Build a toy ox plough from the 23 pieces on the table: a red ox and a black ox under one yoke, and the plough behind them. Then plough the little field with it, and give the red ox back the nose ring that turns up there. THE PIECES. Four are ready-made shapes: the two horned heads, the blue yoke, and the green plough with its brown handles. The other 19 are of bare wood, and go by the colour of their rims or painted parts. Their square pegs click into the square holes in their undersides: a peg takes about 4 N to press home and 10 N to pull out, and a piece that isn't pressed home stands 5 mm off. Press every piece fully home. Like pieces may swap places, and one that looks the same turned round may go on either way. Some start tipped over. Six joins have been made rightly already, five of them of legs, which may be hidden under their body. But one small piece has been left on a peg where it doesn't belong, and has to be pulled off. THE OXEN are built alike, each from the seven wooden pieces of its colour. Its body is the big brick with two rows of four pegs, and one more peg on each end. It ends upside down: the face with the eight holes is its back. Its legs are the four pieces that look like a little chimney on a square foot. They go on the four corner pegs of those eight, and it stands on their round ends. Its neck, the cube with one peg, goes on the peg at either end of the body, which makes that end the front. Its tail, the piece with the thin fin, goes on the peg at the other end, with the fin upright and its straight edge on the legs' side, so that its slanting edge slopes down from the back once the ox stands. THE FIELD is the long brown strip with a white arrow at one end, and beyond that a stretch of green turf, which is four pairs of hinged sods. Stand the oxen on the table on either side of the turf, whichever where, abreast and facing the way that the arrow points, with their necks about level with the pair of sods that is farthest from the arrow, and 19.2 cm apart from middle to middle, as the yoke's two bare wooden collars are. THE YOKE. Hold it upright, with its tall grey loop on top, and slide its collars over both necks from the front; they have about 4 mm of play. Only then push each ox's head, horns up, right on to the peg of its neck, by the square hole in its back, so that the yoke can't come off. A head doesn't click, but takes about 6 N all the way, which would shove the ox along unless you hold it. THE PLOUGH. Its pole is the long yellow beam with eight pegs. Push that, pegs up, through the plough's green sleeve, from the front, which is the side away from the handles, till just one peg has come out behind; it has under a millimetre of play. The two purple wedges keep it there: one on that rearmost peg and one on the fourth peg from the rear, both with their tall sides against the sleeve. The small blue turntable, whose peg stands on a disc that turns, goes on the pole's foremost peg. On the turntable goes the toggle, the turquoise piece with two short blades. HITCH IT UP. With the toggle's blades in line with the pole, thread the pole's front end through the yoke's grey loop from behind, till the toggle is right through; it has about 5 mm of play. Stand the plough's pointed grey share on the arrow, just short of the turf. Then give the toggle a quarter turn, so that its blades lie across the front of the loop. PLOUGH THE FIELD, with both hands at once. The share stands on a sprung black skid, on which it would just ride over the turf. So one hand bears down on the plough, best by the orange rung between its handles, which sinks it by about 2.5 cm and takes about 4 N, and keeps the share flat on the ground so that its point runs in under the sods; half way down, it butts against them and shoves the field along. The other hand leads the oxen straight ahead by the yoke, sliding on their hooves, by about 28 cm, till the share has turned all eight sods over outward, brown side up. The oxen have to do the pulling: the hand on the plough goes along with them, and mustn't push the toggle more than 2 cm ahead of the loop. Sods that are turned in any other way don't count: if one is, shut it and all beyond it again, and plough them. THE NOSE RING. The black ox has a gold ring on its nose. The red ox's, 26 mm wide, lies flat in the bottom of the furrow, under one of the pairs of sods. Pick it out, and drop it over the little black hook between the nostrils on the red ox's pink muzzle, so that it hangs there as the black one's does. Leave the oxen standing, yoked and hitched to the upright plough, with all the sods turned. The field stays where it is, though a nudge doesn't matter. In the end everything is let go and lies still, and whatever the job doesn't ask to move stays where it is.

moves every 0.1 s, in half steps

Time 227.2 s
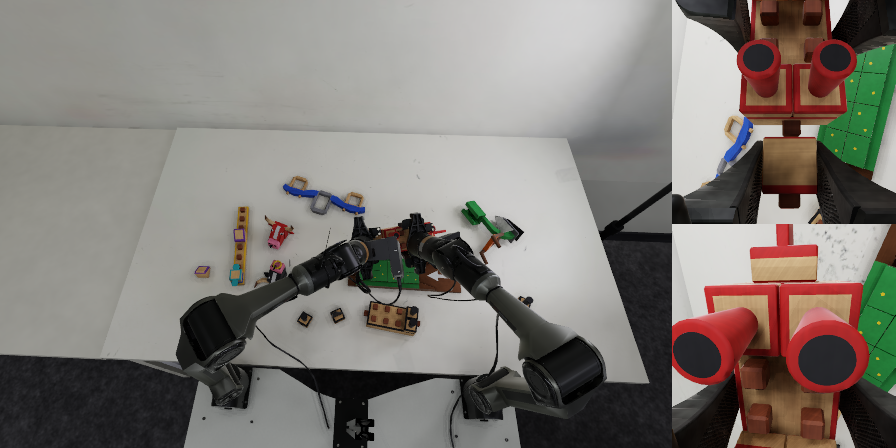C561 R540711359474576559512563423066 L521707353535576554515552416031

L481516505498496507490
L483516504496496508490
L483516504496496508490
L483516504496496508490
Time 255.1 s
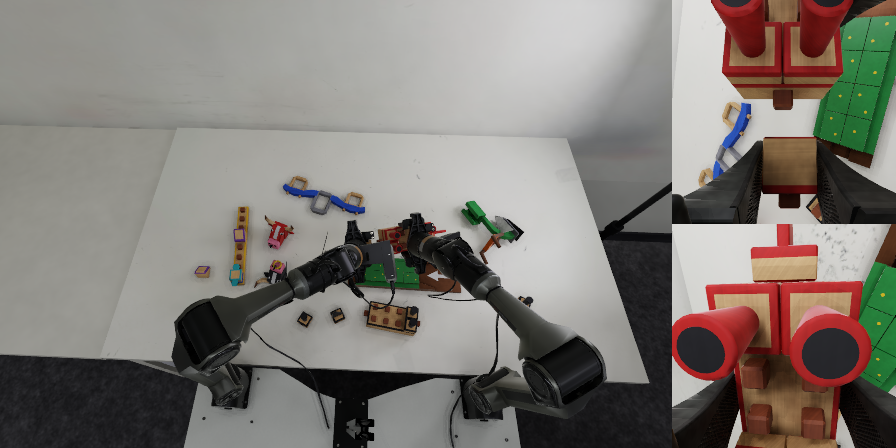C561 R540711359475576559511563423065 L516710352531578555515553417031

L494504499
L496502501
L496502501
hold
L501498502
L507494502
L511490504
L517490504
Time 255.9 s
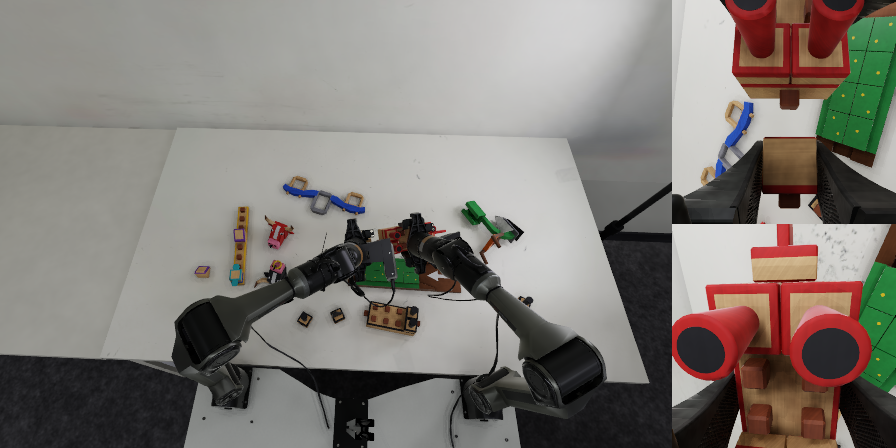C561 R540711359475576559511563423065 L516708352530577556516554417031

L519498505
L519506505
L516508500
L512506498
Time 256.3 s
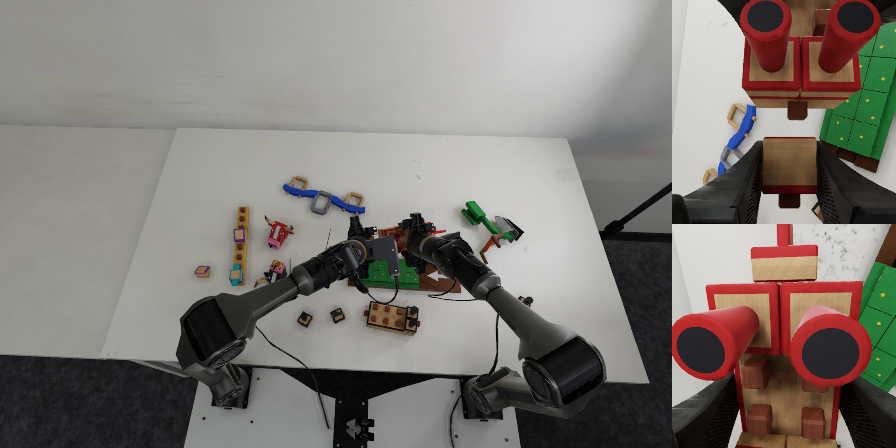C561 R540711359475576559511563423065 L517708354530577556516554417031

L509504495
L509504495
L509504495
L507504496
L507504496
L507504496
L507504496
L507504496
L507504496
L506504498
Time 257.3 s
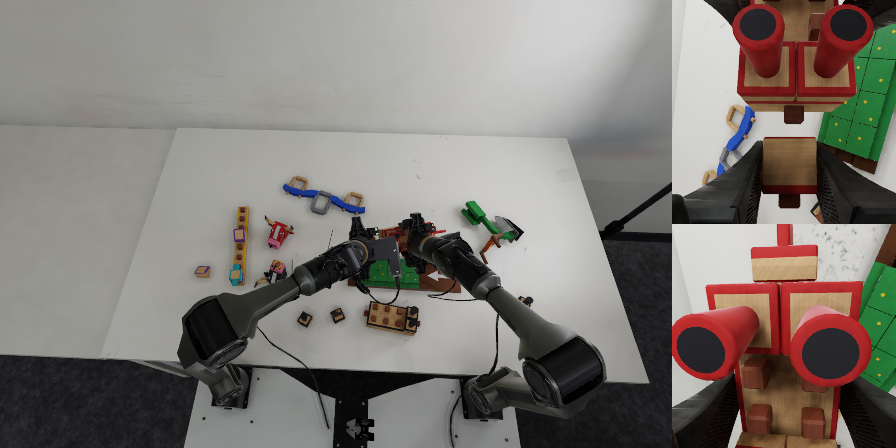C561 R540711359475576559511563423065 L518708353530578556515554417031

hold
hold
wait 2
L506500498
L513500497
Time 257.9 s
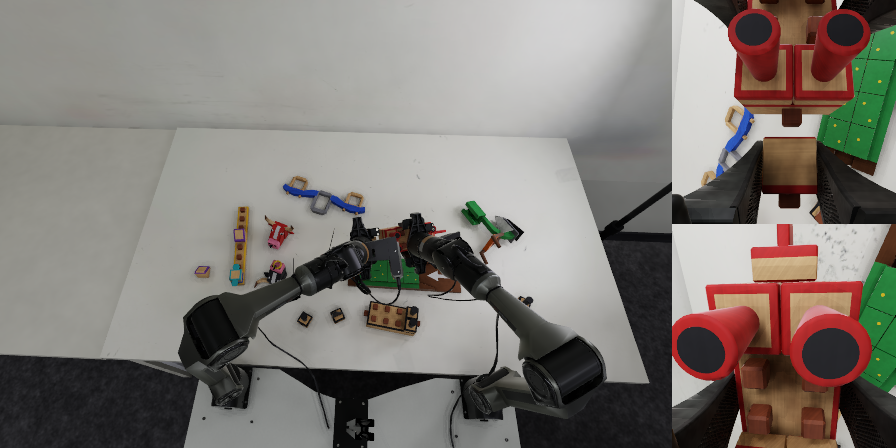C561 R540711359475576559511563423065 L519709353530578555515553417031

L512500498
L507500499
hold
hold
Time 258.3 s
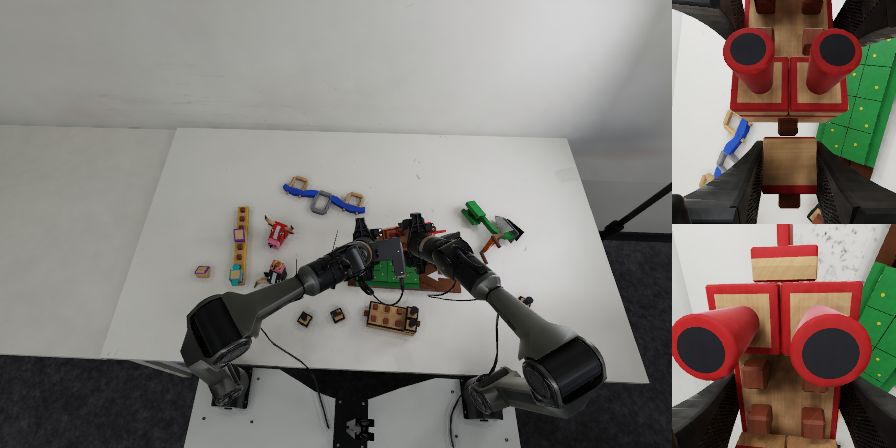C561 R540711359475576559511563423065 L520709353530578555515553417031

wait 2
L501500502
L505502503
L505502503
L508502504
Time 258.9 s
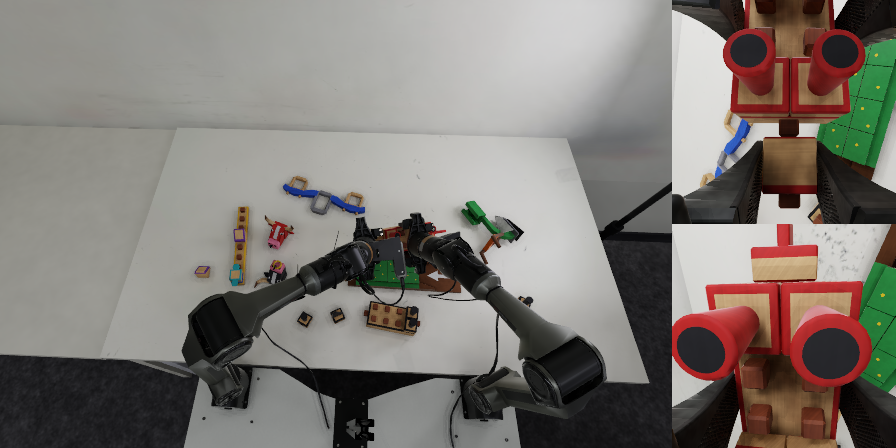C561 R540711359475576559511563423065 L521709353529578555515553417031

L510502502
L513500503
L511500501
L507498499
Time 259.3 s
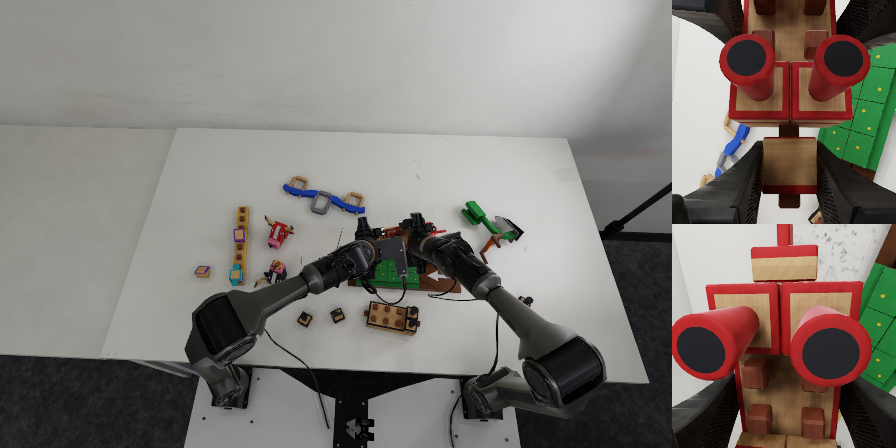C561 R540711359475577559511563423065 L521710354528578555515553417031

L504498499
L504496499
L504498499
L504498499
L504498499
L504496499
L504496499
L504496499
L504498499
L504498499
L504498499
L507496499
L507496499
L507496499
L506494498
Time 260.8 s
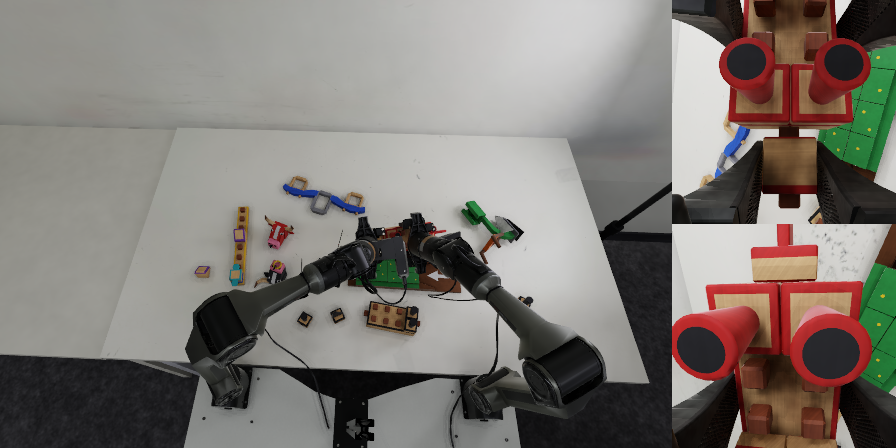C561 R540711359475577559511563423065 L522710354528578555515553417031

L506494498
L506494498
L505492496
L505492496
L505492496
L505492496
L506494498
L507494499
L507494499
L507494499
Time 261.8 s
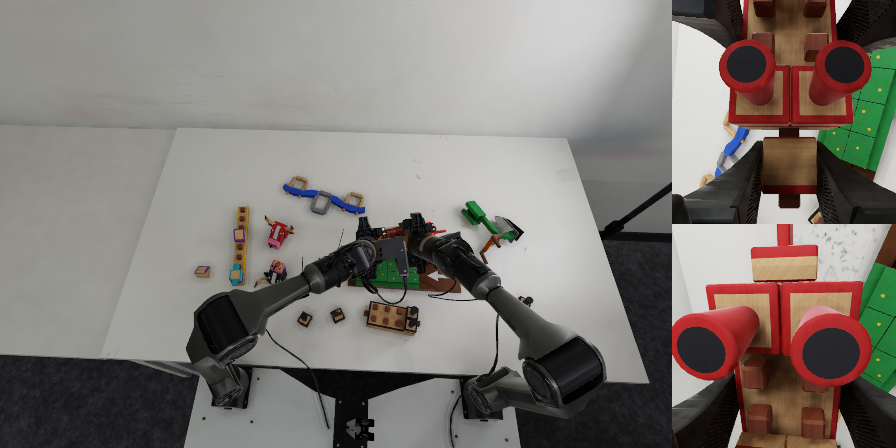C561 R540711359475577559511563423065 L522710354528579555515553417031

L507494499
L506494498
L506496498
L504496499
L504496499
L504496499
L506496498
L506496498
L504496499
L504496499
L504496499
L497496497
L489498496
L482496494
L476496494
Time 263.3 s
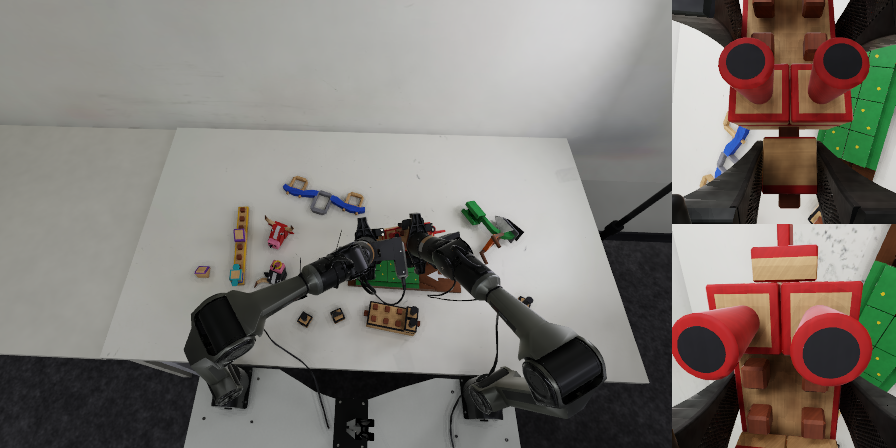C561 R540711359474577559512563423065 L521710353529578555515553417031

L476496494
L476494496
L476496496
L471504496
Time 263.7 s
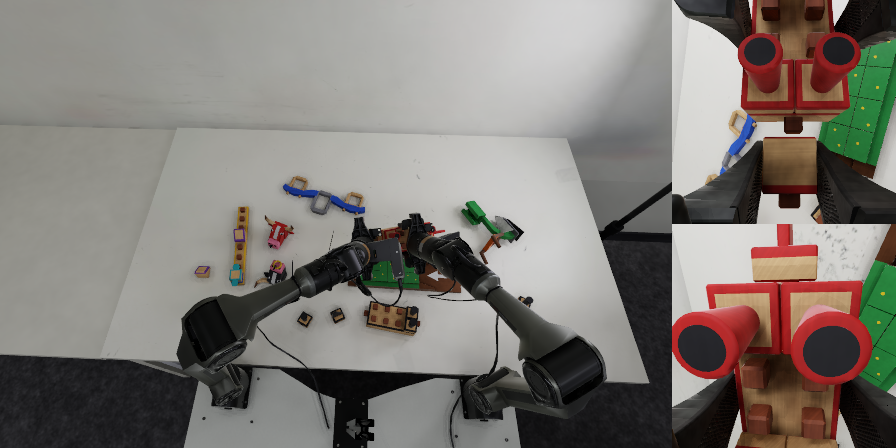C561 R540711359474576559512563423065 L520707352531576556515555418031

L469508497495498504490
L473510499495498504490
L477512501495496504490
L480514504495496504490
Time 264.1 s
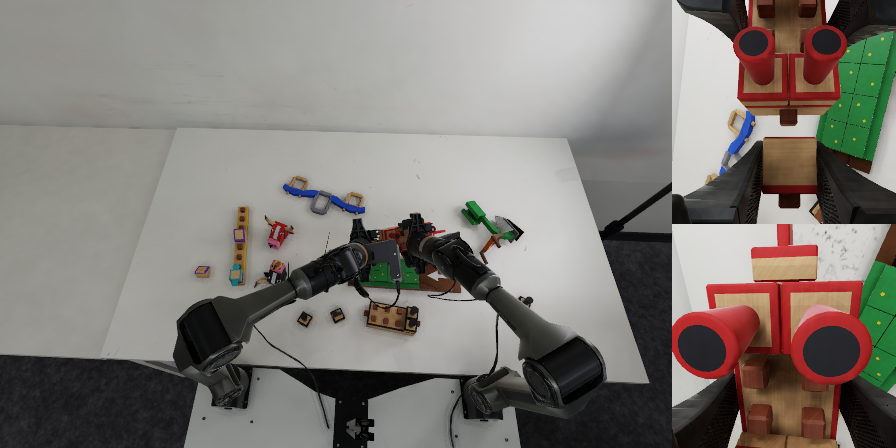C561 R540711359474576559512563423065 L519706351532577556514554417031

L480514504495496504490
L480514504497496505490
L478514505497496505490
L478514505497496505490
L480514504495496504490
L478514505495496504490
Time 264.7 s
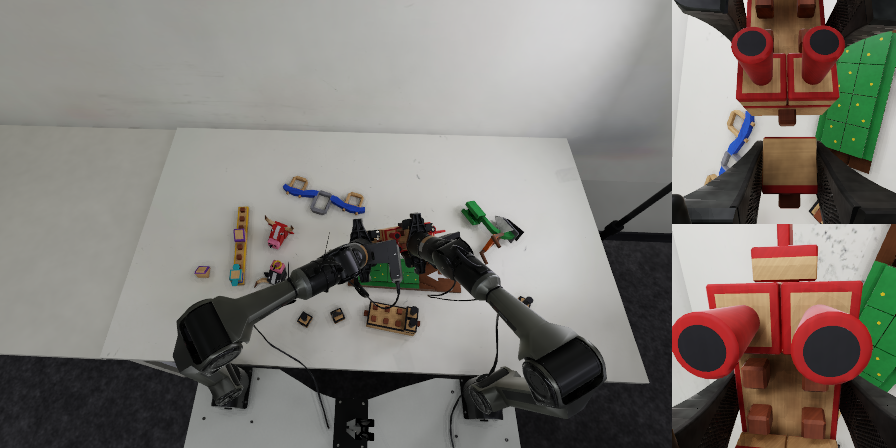C561 R540711359474576559512563423065 L519706351532577555513554417031

L478514505497494505490
L478512505498494504490
L478512505497494503490
L480514507495494504490
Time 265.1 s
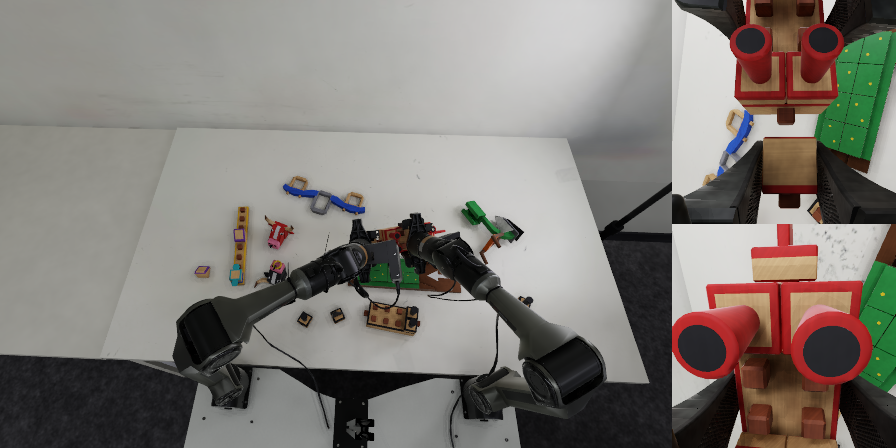C561 R540711359474576559512563423065 L519706351532577555514554417031

L480512507498496504490
L481512505498496504490
L484514508497496505490
L487516513498494507490
L486514512498494507490
L483516511497494505490
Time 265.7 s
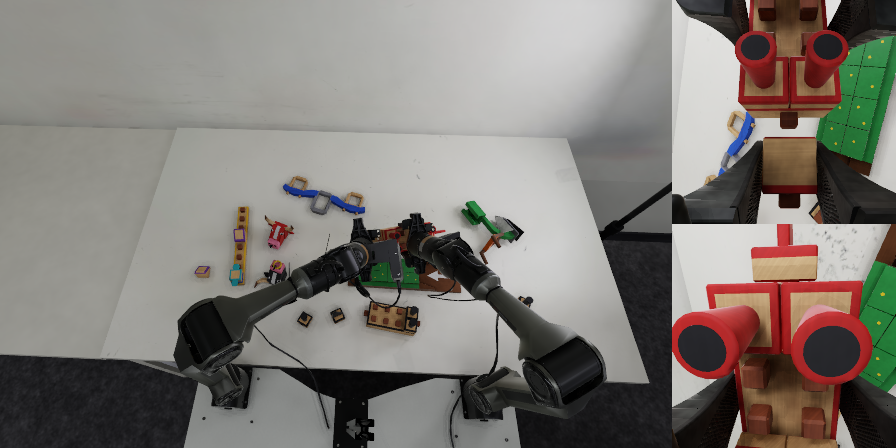C561 R540711359474576559512563423065 L519706351533577555514554417031

L479518509497494505490
L479518509498494507490
L481518508498494507490
L481518508497494505490
L479518509497494505490
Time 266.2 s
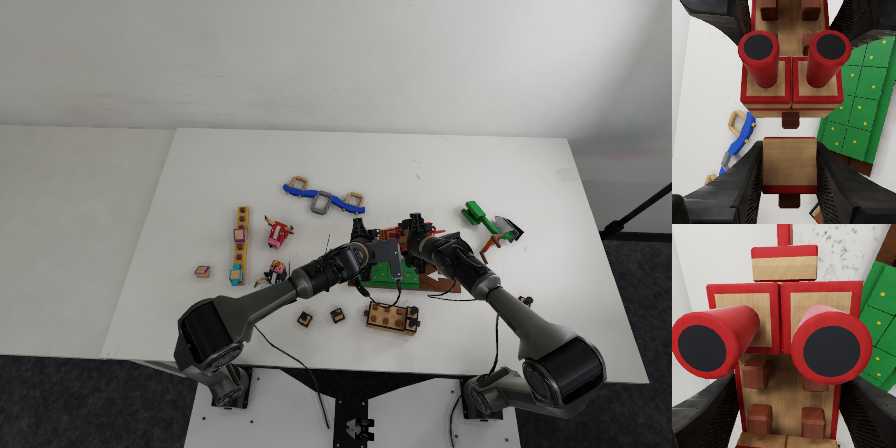C561 R540711359474576559512563423065 L519706351533576556515554417031

L481518508496496508490
L481518508496496508490
L481518508497496505490
L481518508497494505490
L481518508495496507490
L481518508495496507490
L478522508497496505490
L476526509497494505490
L474528509497494505490
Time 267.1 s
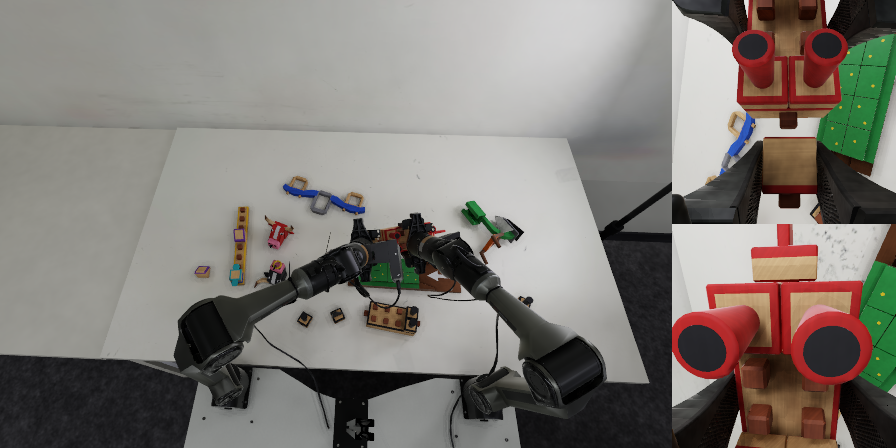C561 R540711359474576559512563423065 L519707351533576556514554417031

L468526508497494505490
L464524509497494505490
L461522509497494505490
L464516509498494504490
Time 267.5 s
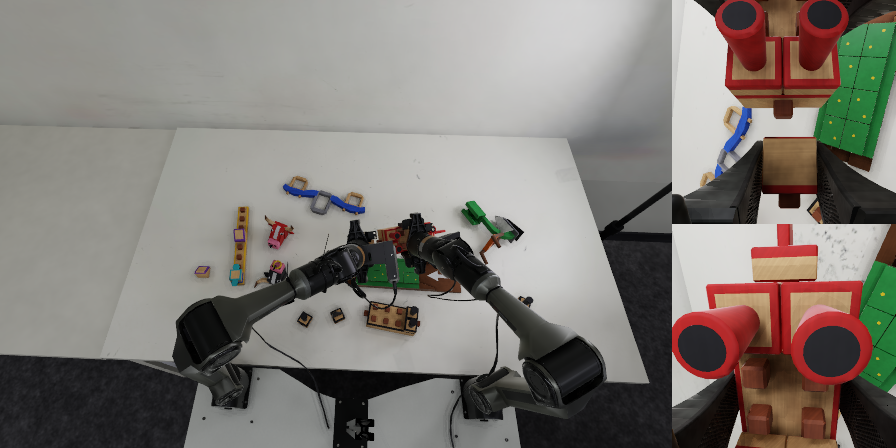C561 R540711359474576559512563423065 L517709351532577555514554417031

L470514507498496504490
L475512508498496504490
L478512508498496504490
L478512508498496504490
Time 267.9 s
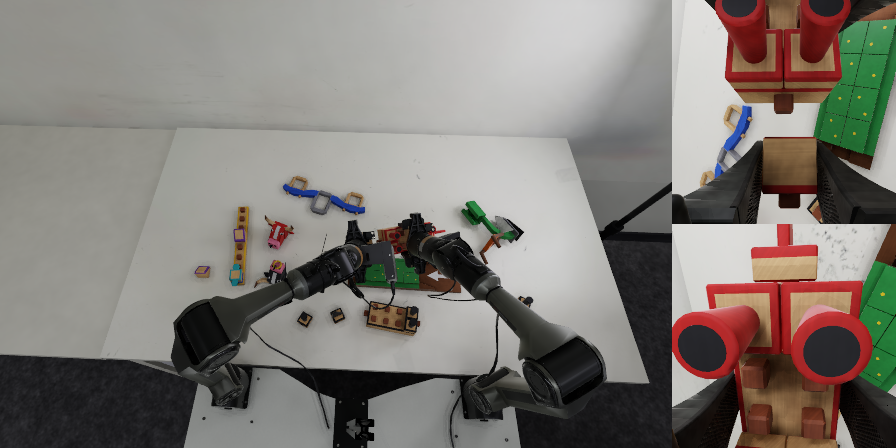C561 R540711359474576559512563423065 L516709351532577555514554417031

L478512508497496505490
L477512506497496505490
L477512506497496505490
L477512506498496504490
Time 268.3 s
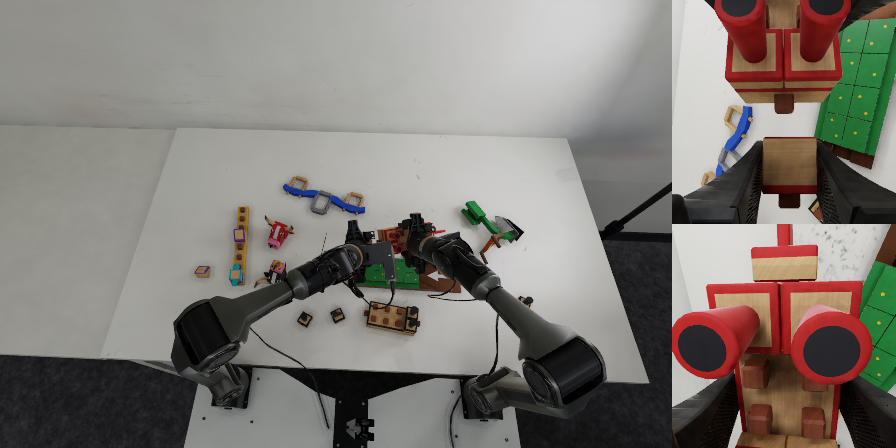C561 R540711359474576559512563423065 L516709351532577555513554417031

L477512506498496504490
L480512507497494505490
L480512507497494505490
L480512507497494505490
L480512507497494505490
L484510508497494505490
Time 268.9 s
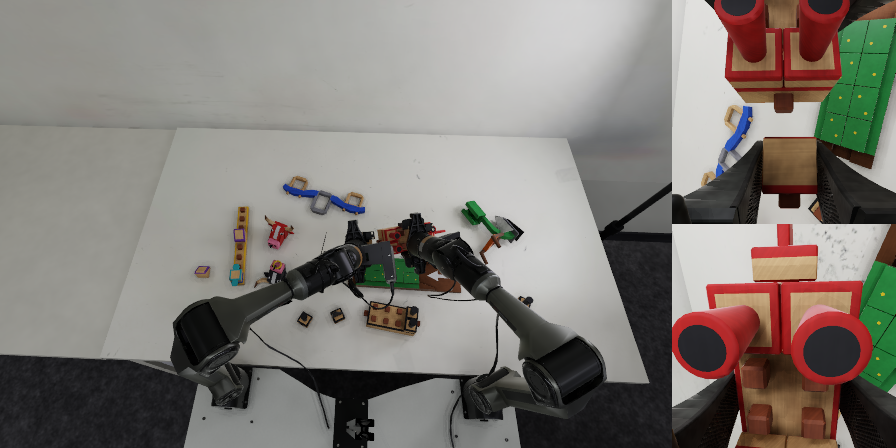C561 R540711359474576559512563423065 L516709351532577555513554417031

L489508512497494505490
L492506512498494504490
L496510511498496504490
L498514510497496505490
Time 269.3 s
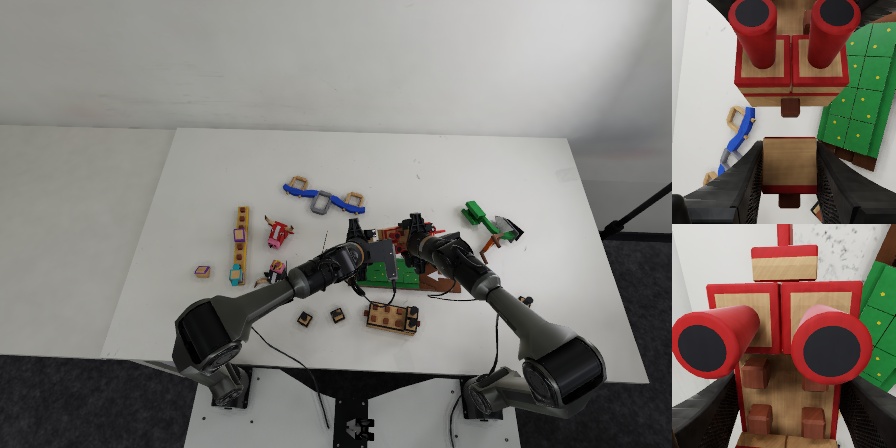C561 R540711359474576559512563423065 L517708352532577556514554417031

L495514509497496505490
L491514508497496505490
L488514505497496505490
L488514505497496505490
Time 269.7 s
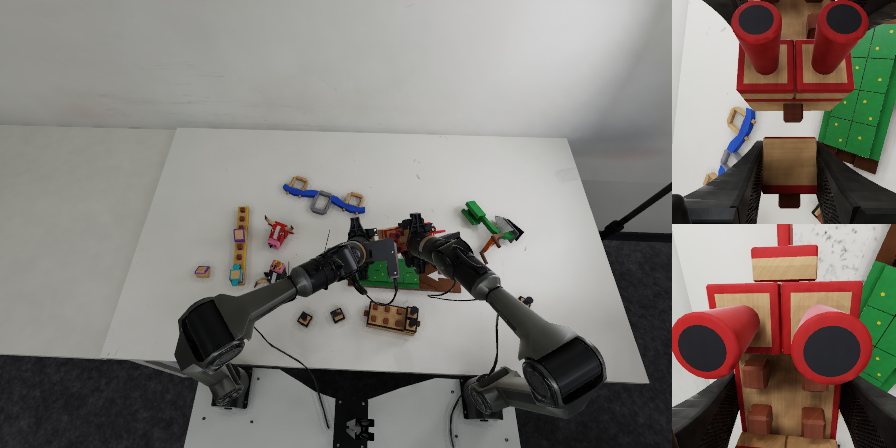C561 R540711359474576559512563423065 L518708353531577556514554417031

L487514506498496504490
L487514506498496504490
L487514506498496504490
L487514506498496504490
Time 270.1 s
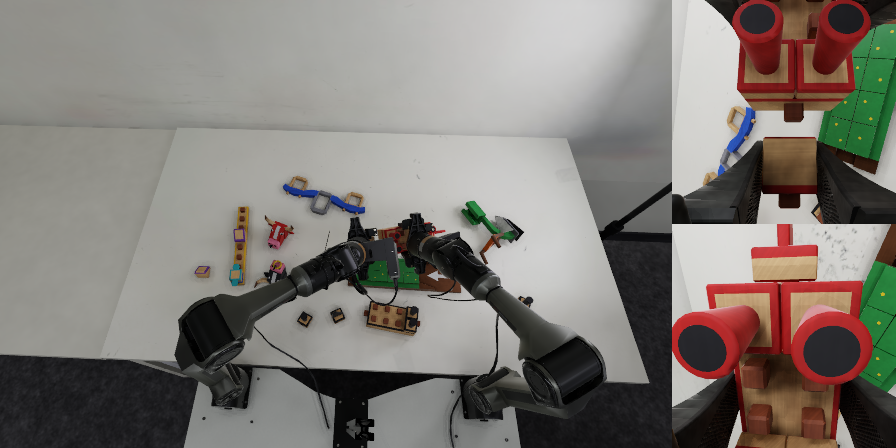C561 R540711359474576559512563423065 L518708353531577556515554417031

L487514506
L487514506
L487514506
L487514506
L490514503
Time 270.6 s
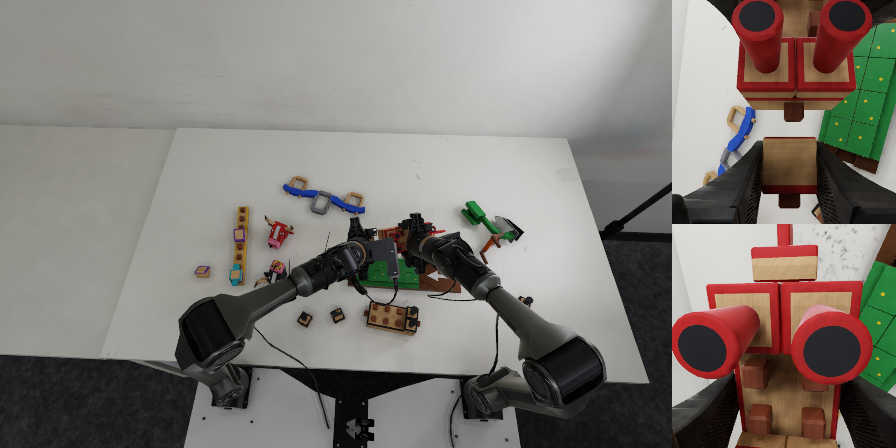C561 R540711359474576559512563423065 L518708353531577556515554417031

L491512502
L493508501
L496504501
L496504501
L496504501
L496504501
L496504501
L496504501
L496504501
L496502501
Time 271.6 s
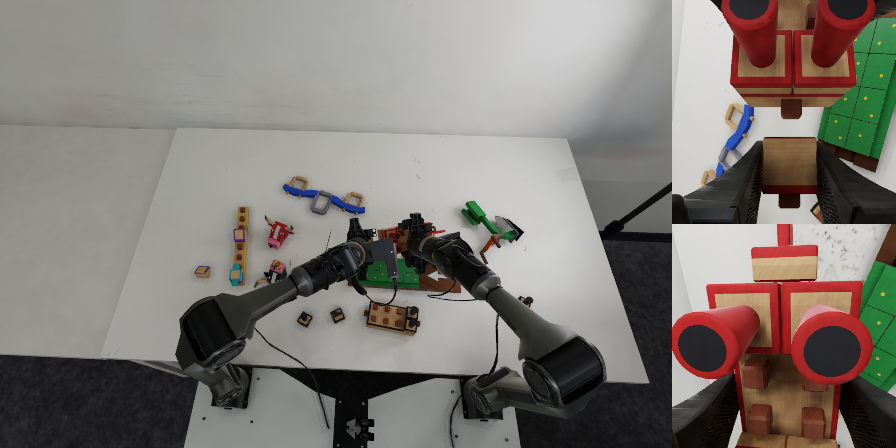C561 R540711359474576559512563423065 L517710353530578556515554417031

L496502501
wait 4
L505496496
L509490492
L515490493
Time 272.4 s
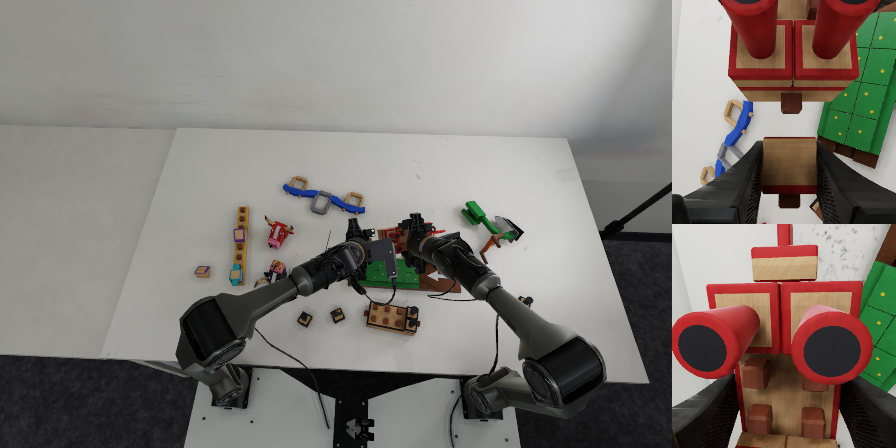C561 R540711359474576559512563423065 L516710353528578555515554417031

L520488496
L519488495
L515490496
L510492497
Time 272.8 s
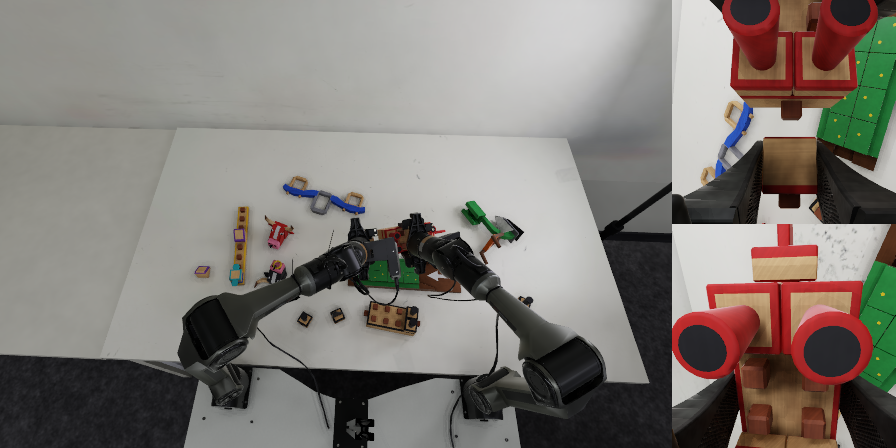C561 R540711359474576559512563423065 L517710353528578555515553417031

L510492497
L510492497
L510492497
L510492497
L510492497
L509494498
L504496499
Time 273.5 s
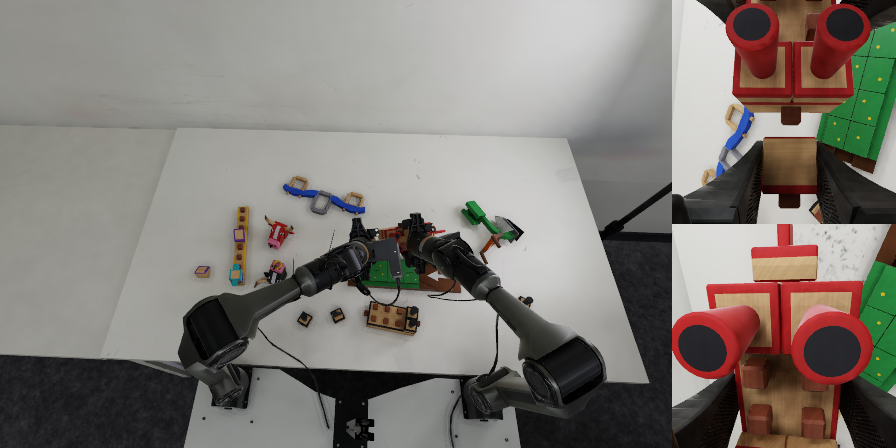C561 R540711359474576559512563423065 L518709353529578556515554417031

hold
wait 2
L507498499
L513498497
L512498498
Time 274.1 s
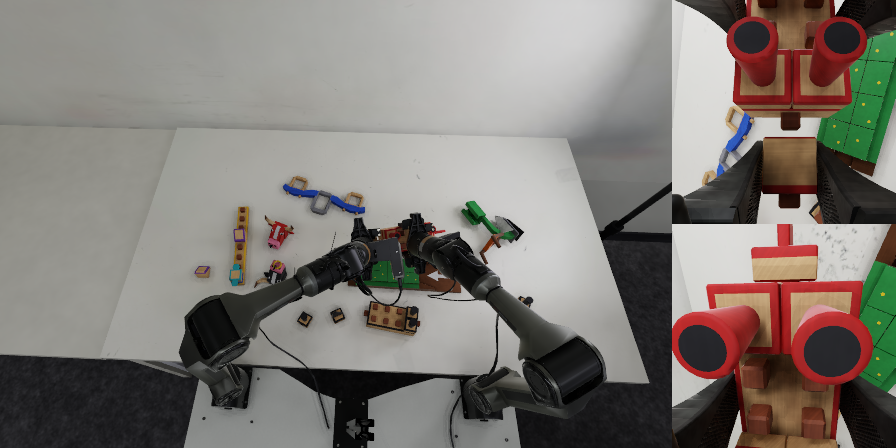C561 R540711359474576559512563423065 L519709353529578556515554417031

L506500498
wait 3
L504502502
L505502503
L508502504
